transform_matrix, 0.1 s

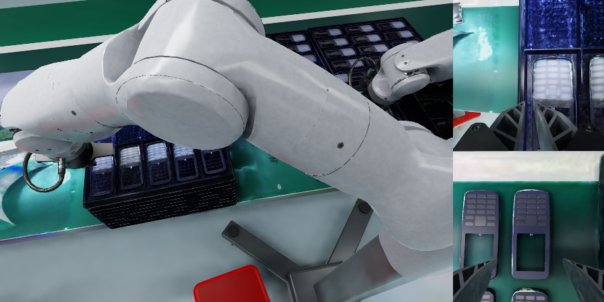R 394 -44 58, 25 0 -97, 0 -100 0, 65. L 268 696 183, 26 16 -95, 4 -99 -16, 9. Camera -125 440 762, 55 -9 -83, -17 -99 -1
right matrix: 0.967 -0.002 0.254 0.394 -0.002 -1.000 0.000 -0.044 0.254 0.000 -0.967 0.058; gripper: 0.065
left matrix: 0.966 0.038 0.258 0.268 -0.005 -0.987 0.163 0.696 0.260 -0.159 -0.952 0.183; gripper: 0.009

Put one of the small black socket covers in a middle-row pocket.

right matrix: 0.967 -0.002 0.253 0.394 -0.002 -1.000 0.000 -0.044 0.253 0.000 -0.967 0.058; gripper: 0.066
left matrix: 0.965 0.039 0.258 0.267 -0.003 -0.987 0.161 0.695 0.261 -0.156 -0.953 0.188; gripper: 0.008
